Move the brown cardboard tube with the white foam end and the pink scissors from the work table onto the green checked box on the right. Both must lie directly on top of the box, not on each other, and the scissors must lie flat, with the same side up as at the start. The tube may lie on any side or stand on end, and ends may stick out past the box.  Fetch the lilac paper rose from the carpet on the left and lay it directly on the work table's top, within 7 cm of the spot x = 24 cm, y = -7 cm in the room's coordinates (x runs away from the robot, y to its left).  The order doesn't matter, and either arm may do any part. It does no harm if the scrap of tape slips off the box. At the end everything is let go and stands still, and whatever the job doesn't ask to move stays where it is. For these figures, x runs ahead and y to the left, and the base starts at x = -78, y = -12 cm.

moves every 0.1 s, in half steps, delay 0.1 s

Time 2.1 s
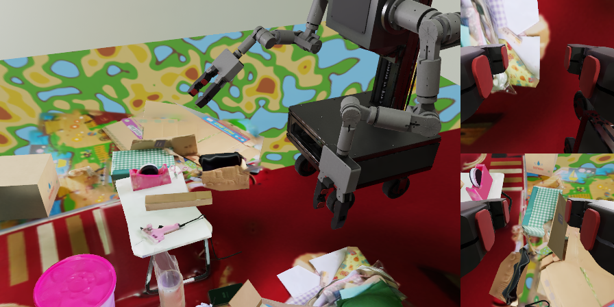C534 R456742732430567474464499593106e592688794 L598790569494600498465499594106e673686573 E500554

R518520503489514489500e507502494
R525524501485518488500e510502491
R532530502482522485500e514502491
R538536502479524481500e515502489
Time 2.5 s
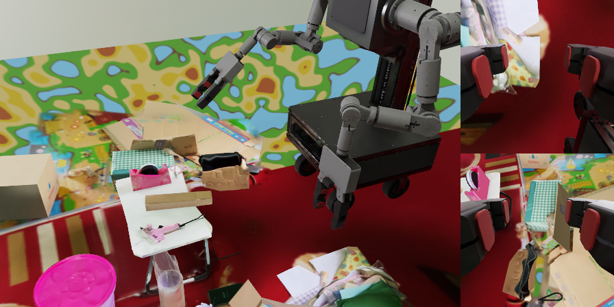C534 R460746733433570476475510596106e593688793 L598790569494600498465499594106e673686573 E500554

R542538501478528479500e516502487
R550542504476534478500e518502486
R554542504475536477500e521502485
R559544504475538475500e522502483
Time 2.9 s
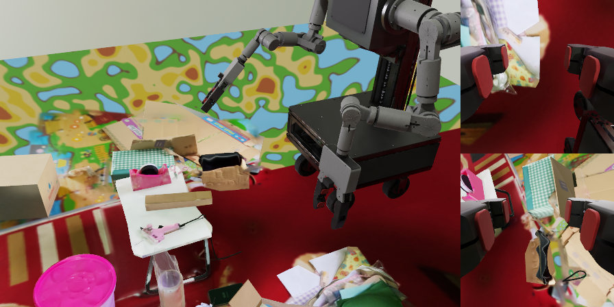C534 R469755734439576478500528596106e596688790 L598790569494600498465499594106e673686573 E500554

R565546499474540473500e518502481
R568546503474544473500e521502480
R569544503476546473500e522500481
R574544503476546473500e522500481
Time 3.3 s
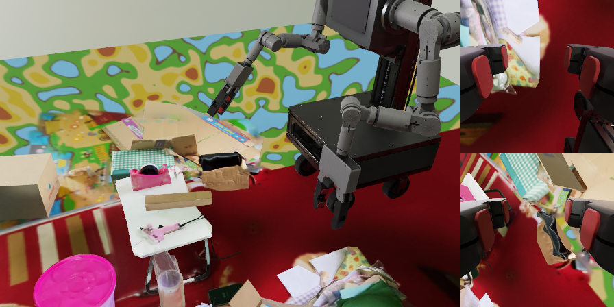C534 R483764735448583481536542584106e601689786 L598790569494600498465499594106e673686573 E500554

R576542504479548472500e522500481
R578540504480548473500e521500480
R577536502480548475500e524498482
R578534503482548474500e524498482
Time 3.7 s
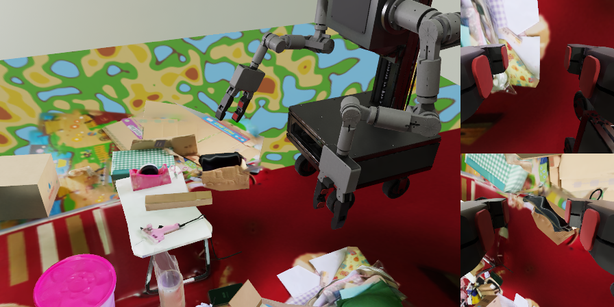C534 R498773735458589483569543558106e605689782 L598790569494600498465499594106e673686573 E500554

R576532504486548475500e521498480
R575528501487546478500e522496483
R570524502487544478500e523496485
R568522503488542480500e518496486
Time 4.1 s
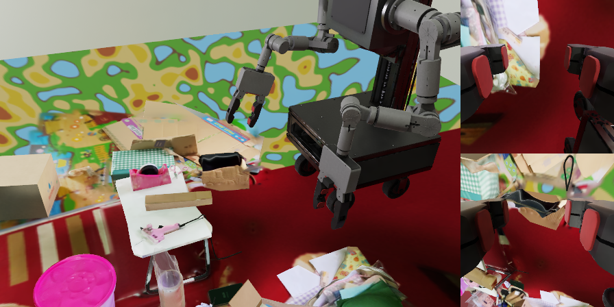C534 R514779736469594486591533525106e610688779 L598790569494600498465499594106e673686573 E500554

R561518502492538482500e520496488
R558516501494534483500e516496487
R551512501495530485500e515496489
R542510501495526490500e514496492
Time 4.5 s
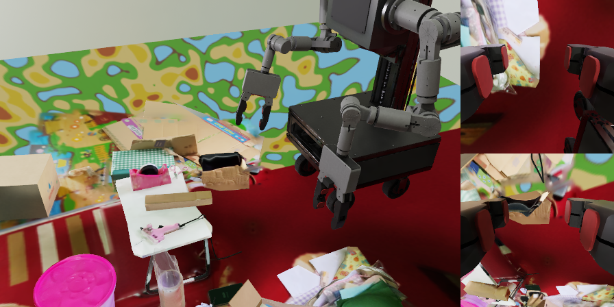C534 R527782736478597488597522498106e613688776 L598790569494600498465499594106e673686573 E500554

R534508500497520490500e513498494
R523504501498514493500e507498494
R515502499499508497500e505498498
R506502500e504500500
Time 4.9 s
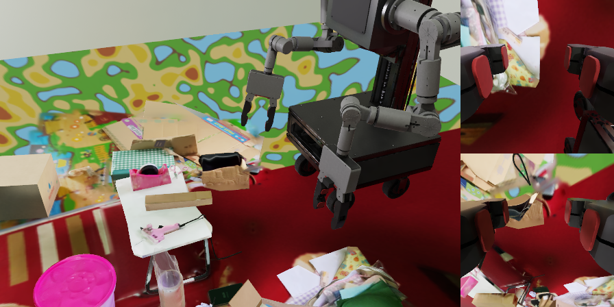C534 R533784737482598489597516484106e615687775 L598790569494600498465499594106e673686573 E500554

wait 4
B504502500
B509505499
B513507499
B516509499
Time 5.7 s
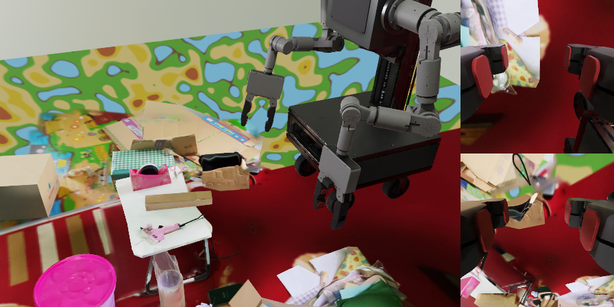C534 R533784736482598489597516483106e615687774 L598790569494600498465499594106e673686572 E500554

B518510499
B518510499
B518510499
B518510499
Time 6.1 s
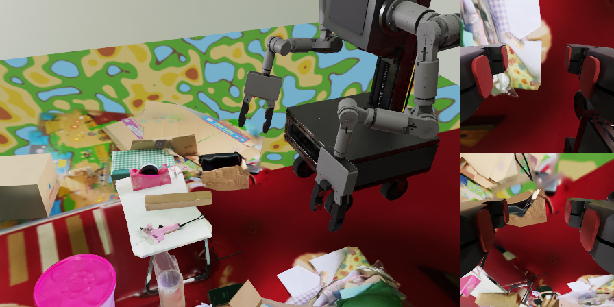C534 R530784733482598489597516483106e612687771 L595790565494600498465499594106e670686569 E500554

B518510499
B518510499
B518510499
B518510499
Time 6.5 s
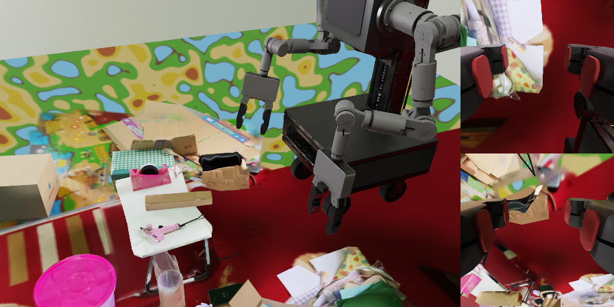C534 R527784730482598489597516483106e609687768 L592790562494600498465499594106e667686566 E500554

B518510499
B519510499
B519510499
B519510499
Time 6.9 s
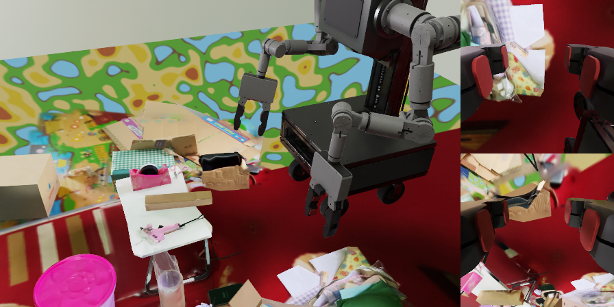C534 R524784726482598489597516483106e606687764 L588790559494600498465499594106e663686562 E500554

B518510499
B518510499
B518510499
B518510499
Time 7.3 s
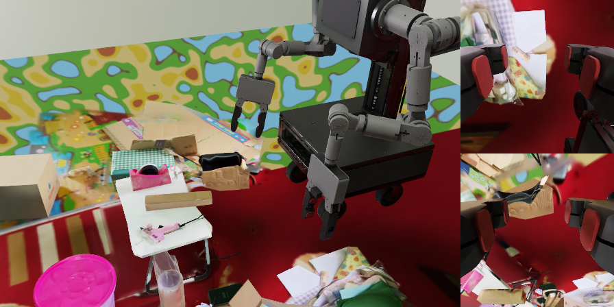C534 R520784722482598489597516483106e602687760 L584790554494600498465499594106e659686558 E500554

B518510499
B518510499
B518510499
B518510498
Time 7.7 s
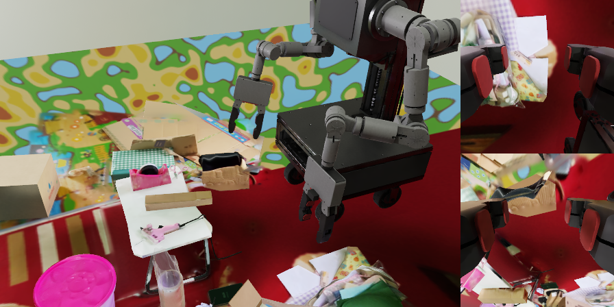C534 R517784718482598489597516483106e599687756 L581790551494600498465499594106e656686554 E500554

B518510498
B518510499
B518510499
B518510499
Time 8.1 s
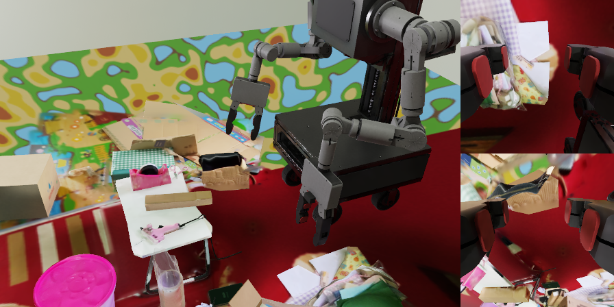C534 R514784715482598489597516482106e596687752 L577790547494600498465499594106e652686550 E500554

B518510499
B518510499
B518510499
B518510499
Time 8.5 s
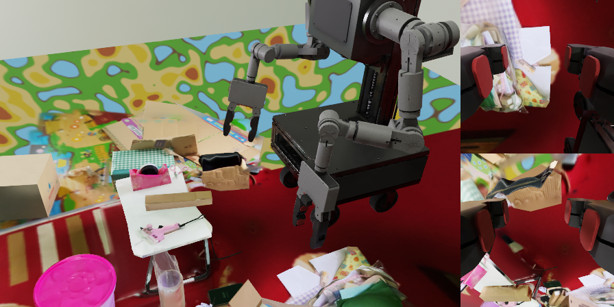C534 R510784712482598489597516482106e593687749 L574790544494600499466499594106e649686546 E500554

B519510499
B519510499
B519510499
B518510498
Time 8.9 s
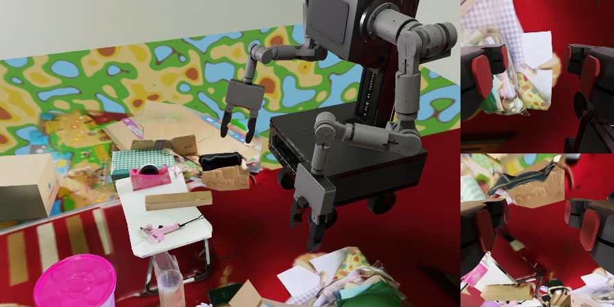C534 R507784708482598489597516482106e589687745 L570790540494600499466499594106e645686543 E500554

B518510498
B518510498
B518510499
B518510499
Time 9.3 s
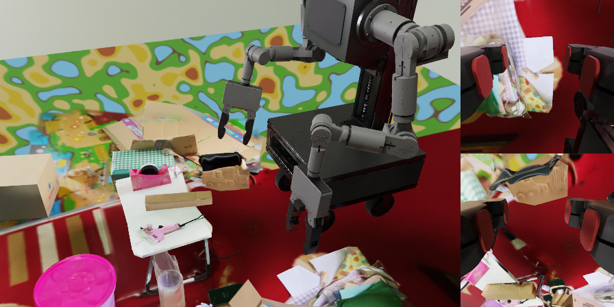C534 R504784705482598489597516482106e586687742 L566790536494600499466499594106e641686539 E500554

B518510499
B518510499
B518510499
B518510499
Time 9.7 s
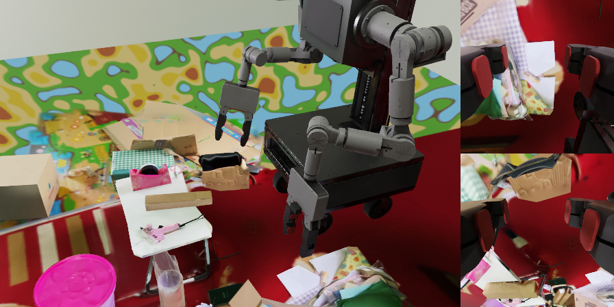C534 R500784701482598489597516482106e583687738 L563790533494600499466499594106e638686535 E500554

B518510499
B518510499
B518510499
B518510499
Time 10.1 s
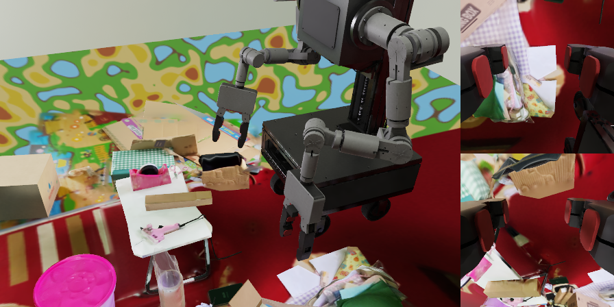C534 R497784698482598489597516482106e580687734 L559790529494600499466499594106e634686531 E500554

B519509499
B520507500
B520505500
B520503501
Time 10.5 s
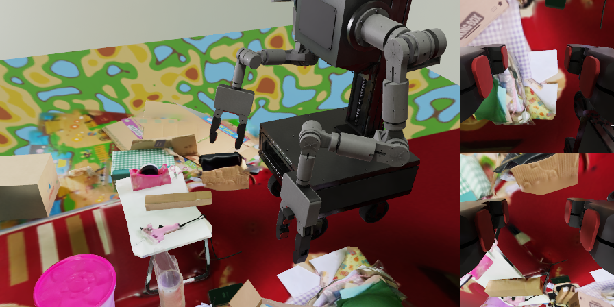C534 R494784694482598489597516482106e576687731 L556790526494600499466499594106e631686528 E500554

B520503501
B520502501
B520503501
B520503501
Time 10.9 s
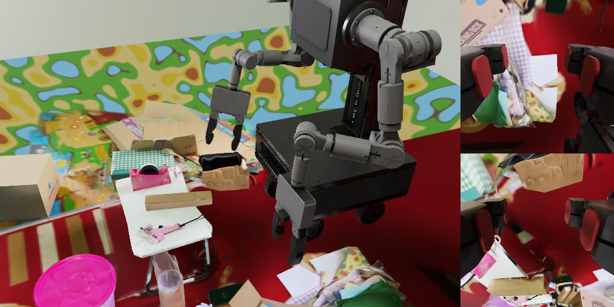C534 R489784692482598489597516482106e572687729 L551790524494600499466499594106e626686526 E500554

B520503501
B520502501
B520502501
B521502501
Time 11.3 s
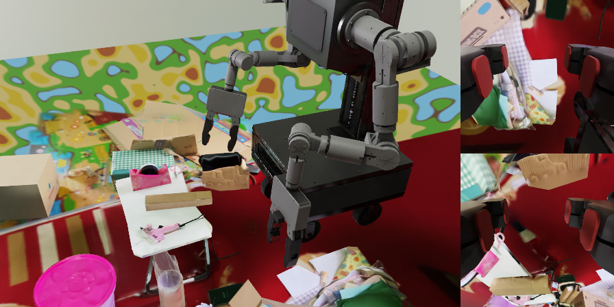C534 R485784690482598489597516482106e567687727 L547790522494600499466499594106e622686524 E500554

B521502502
B521503502
B520503502
B520503501
